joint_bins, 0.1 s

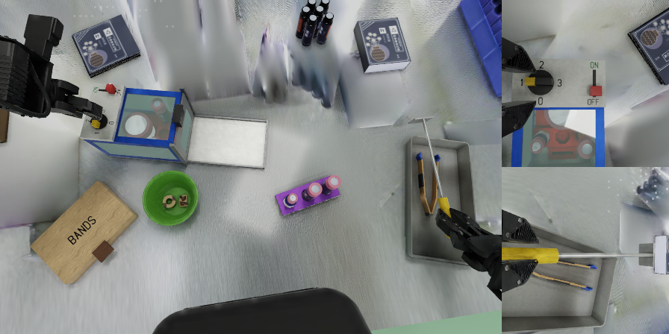R joints -59 -124 122 -126 -70 -14 -4, 228 -499 110, 68 3 -73, 6 -100 1, 20. L joints -73 55 -57 -75 149 85 81, 494 357 229, 22 4 -97, -13 -99 -7, 36. Camera 176 -2 830, 27 -1 -96, -5 -100 0

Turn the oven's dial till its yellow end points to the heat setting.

127 126 135 130 125 123 128 0 128 129 128 126 128 127 128 83
